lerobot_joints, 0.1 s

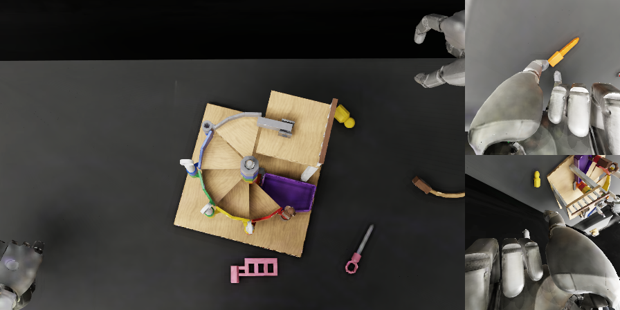R joints 101 -51 -16 70 -81 12 7, 583 -269 250, 2 26 -97, -100 6 0, 53, tips -55 -63 199, -52 -127 199, -26 -77 96, -8 -80 90, 10 -86 79. L joints -56 -78 105 111 -137 0 -19, 241 413 34, 0 26 -97, 100 4 1, 23, tips -47 79 193, -44 110 193, -25 79 99, -6 81 93, 14 87 84. Camera 260 33 1030, 20 0 -98, 2 -100 0
{"right_j1.pos": 101.2, "right_j2.pos": -51.5, "right_j3.pos": -16.3, "right_j4.pos": 70.2, "right_j5.pos": -81.1, "right_j6.pos": 12.4, "right_j7.pos": 7.3, "right_grip.pos": 56, "right_thumb_x.pos": -55.0, "right_thumb_y.pos": -62.9, "right_thumb_z.pos": 198.8, "right_index_x.pos": -52.1, "right_index_y.pos": -127.2, "right_index_z.pos": 198.7, "right_middle_x.pos": -26.4, "right_middle_y.pos": -77.1, "right_middle_z.pos": 95.7, "right_ring_x.pos": -8.2, "right_ring_y.pos": -80.0, "right_ring_z.pos": 90.2, "right_little_x.pos": 10.0, "right_little_y.pos": -86.2, "right_little_z.pos": 79.2, "left_j1.pos": -56.5, "left_j2.pos": -77.6, "left_j3.pos": 105.3, "left_j4.pos": 111.3, "left_j5.pos": -136.5, "left_j6.pos": -0.3, "left_j7.pos": -18.9, "left_grip.pos": 24, "left_thumb_x.pos": -46.5, "left_thumb_y.pos": 79.0, "left_thumb_z.pos": 192.8, "left_index_x.pos": -44.5, "left_index_y.pos": 109.9, "left_index_z.pos": 192.8, "left_middle_x.pos": -24.8, "left_middle_y.pos": 79.5, "left_middle_z.pos": 98.5, "left_ring_x.pos": -5.6, "left_ring_y.pos": 81.1, "left_ring_z.pos": 93.1, "left_little_x.pos": 13.8, "left_little_y.pos": 86.8, "left_little_z.pos": 83.6}

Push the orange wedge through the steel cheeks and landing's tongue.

{"right_j1.pos": 101.2, "right_j2.pos": -51.5, "right_j3.pos": -16.3, "right_j4.pos": 70.2, "right_j5.pos": -81.1, "right_j6.pos": 12.4, "right_j7.pos": 7.3, "right_grip.pos": 57, "right_thumb_x.pos": -54.9, "right_thumb_y.pos": -63.5, "right_thumb_z.pos": 198.8, "right_index_x.pos": -52.0, "right_index_y.pos": -127.1, "right_index_z.pos": 198.7, "right_middle_x.pos": -26.4, "right_middle_y.pos": -77.1, "right_middle_z.pos": 95.7, "right_ring_x.pos": -8.3, "right_ring_y.pos": -80.1, "right_ring_z.pos": 90.2, "right_little_x.pos": 9.9, "right_little_y.pos": -86.3, "right_little_z.pos": 79.0, "left_j1.pos": -58.2, "left_j2.pos": -80.0, "left_j3.pos": 105.3, "left_j4.pos": 110.7, "left_j5.pos": -135.0, "left_j6.pos": -1.9, "left_j7.pos": -20.4, "left_grip.pos": 27, "left_thumb_x.pos": -46.2, "left_thumb_y.pos": 79.8, "left_thumb_z.pos": 192.5, "left_index_x.pos": -44.4, "left_index_y.pos": 109.8, "left_index_z.pos": 192.8, "left_middle_x.pos": -24.8, "left_middle_y.pos": 79.4, "left_middle_z.pos": 98.6, "left_ring_x.pos": -5.6, "left_ring_y.pos": 81.1, "left_ring_z.pos": 93.1, "left_little_x.pos": 13.8, "left_little_y.pos": 86.8, "left_little_z.pos": 83.6}
